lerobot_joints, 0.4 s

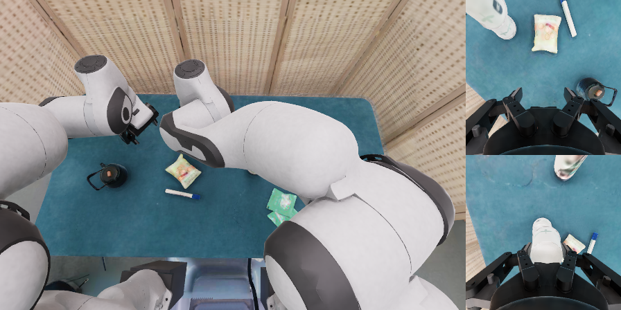R joints 16 24 18 -109 -7 133 83, 526 95 154, -1 3 -100, -100 0 1, 60. L joints -7 7 13 -132 -3 139 86, 520 296 164, 0 -1 -100, -84 55 -1, 85. Camera 173 -28 869, 37 1 -93, 6 -100 1
{"right_j1.pos": 16.4, "right_j2.pos": 24.5, "right_j3.pos": 17.7, "right_j4.pos": -109.3, "right_j5.pos": -7.4, "right_j6.pos": 133.0, "right_j7.pos": 82.7, "right_grip.pos": 71, "left_j1.pos": -7.3, "left_j2.pos": 7.3, "left_j3.pos": 12.9, "left_j4.pos": -132.0, "left_j5.pos": -3.3, "left_j6.pos": 139.0, "left_j7.pos": 85.9, "left_grip.pos": 100}

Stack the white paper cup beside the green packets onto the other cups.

{"right_j1.pos": 17.1, "right_j2.pos": 26.1, "right_j3.pos": 16.6, "right_j4.pos": -107.2, "right_j5.pos": -9.6, "right_j6.pos": 131.8, "right_j7.pos": 84.6, "right_grip.pos": 71, "left_j1.pos": -7.8, "left_j2.pos": 7.0, "left_j3.pos": 13.2, "left_j4.pos": -132.3, "left_j5.pos": -2.9, "left_j6.pos": 138.9, "left_j7.pos": 85.5, "left_grip.pos": 100}
